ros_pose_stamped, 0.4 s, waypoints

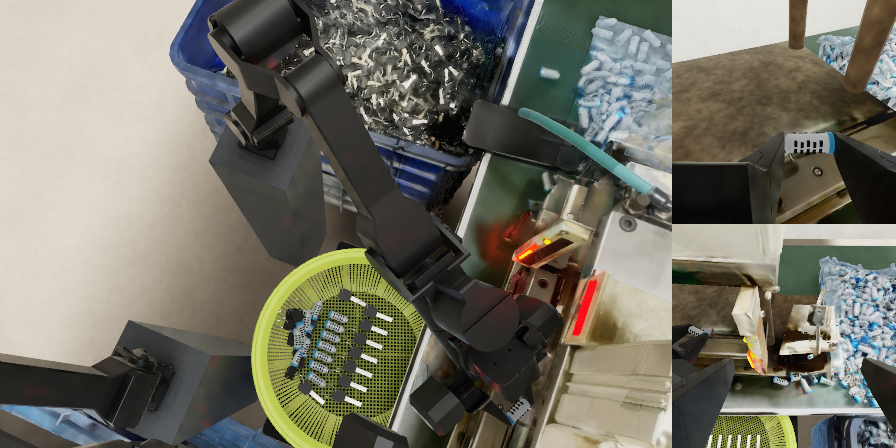R 350 -202 288, 77 0 -63, 1 -100 0, 86. L 455 -44 162, 79 -42 -44, -47 -88 0, 28. Camera 244 -73 767, -10 24 -97, 93 38 0
right_pose: {position: {x: 0.3500, y: -0.2018, z: 0.2875}, orientation: {x: 0.904, y: 0.004, z: 0.428, w: 0.000}}
right_gripper: {position: 0.0860}
left_pose: {position: {x: 0.4553, y: -0.0444, z: 0.1615}, orientation: {x: 0.823, y: -0.205, z: 0.514, w: 0.129}}
left_gripper: {position: 0.0278}

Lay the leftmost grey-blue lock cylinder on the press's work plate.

right_pose: {position: {x: 0.3500, y: -0.2018, z: 0.2877}, orientation: {x: 0.904, y: 0.003, z: 0.428, w: 0.000}}
left_pose: {position: {x: 0.4770, y: -0.0554, z: 0.1507}, orientation: {x: 0.830, y: -0.206, z: 0.502, w: 0.127}}
left_gripper: {position: 0.0000}
